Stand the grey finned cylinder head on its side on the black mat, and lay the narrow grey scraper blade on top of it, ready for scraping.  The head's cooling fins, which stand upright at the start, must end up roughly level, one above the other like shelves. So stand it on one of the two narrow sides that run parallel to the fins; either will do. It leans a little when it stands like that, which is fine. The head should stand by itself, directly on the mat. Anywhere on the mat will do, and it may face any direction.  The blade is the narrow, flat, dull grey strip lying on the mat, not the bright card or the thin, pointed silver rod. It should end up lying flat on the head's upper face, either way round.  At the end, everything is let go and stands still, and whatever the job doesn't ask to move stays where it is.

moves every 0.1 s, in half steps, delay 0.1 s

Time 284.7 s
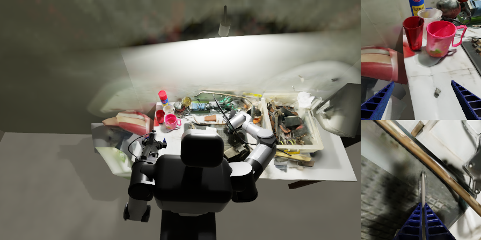C562 R602834405510597522576479561007e609728340 L459807383513556582598503483103e444766260

R496504499
R495504497
R495504497
R496504499
R498502498
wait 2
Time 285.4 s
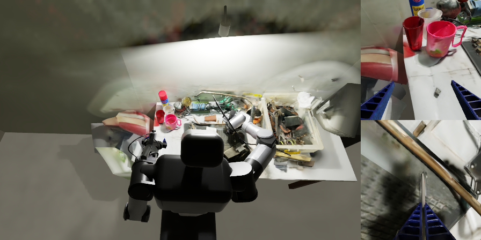C562 R602835405509597522576479561007e609728340 L459807383513556582598503483103e444766260

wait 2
R500500500498500500514
R500500500498500500514
R500498502500500498511
hold
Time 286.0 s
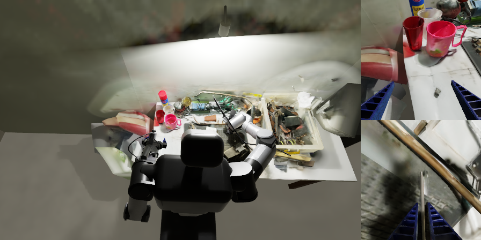C562 R602835404509597521576479561019e609729341 L459807383513556582598503483103e444766260

hold
hold
hold
R500490498
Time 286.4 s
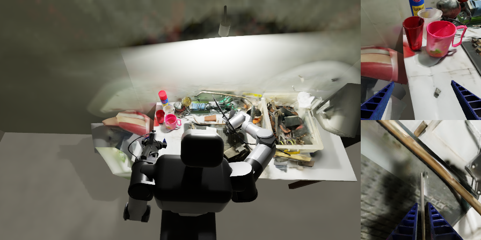C562 R601835404509597521576479561020e609728341 L459807383513556582598503483103e444766260

R499482496
R499456492
R496436487
R492416487
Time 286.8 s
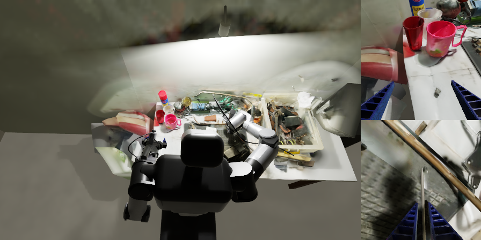C562 R601829403510597520576479561020e612724340 L459807383513556582598503483103e444766260

R487408484
R491444491
R494484499
hold
